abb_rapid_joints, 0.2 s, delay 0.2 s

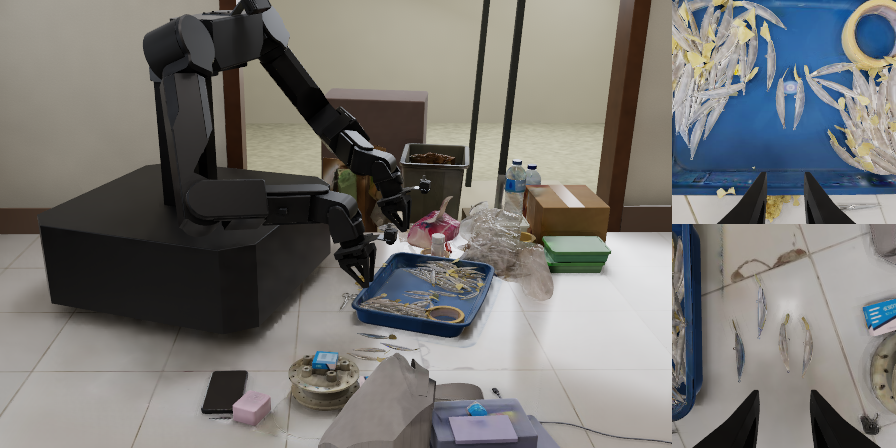R joints -23 27 50 -88 -40 -41 62, 439 -189 177, 35 1 -94, 1 -100 -1, 30. L joints 28 -26 -60 91 47 51 -57, 434 148 188, 37 -4 -93, 0 -100 4, 22. Camera 904 -1666 876, -32 88 -34, 94 34 0
T_ROB_R: MoveAbsJ [-23.4,26.9,49.7,-87.6,-40.1,-41.0,62.0], vmax, fine, tool0;
T_ROB_R: g_MoveTo 30.1;
T_ROB_L: MoveAbsJ [28.1,-26.0,-59.8,91.0,47.2,51.0,-57.4], vmax, fine, tool0;
T_ROB_L: g_MoveTo 21.7;

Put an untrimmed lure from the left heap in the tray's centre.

Stop;
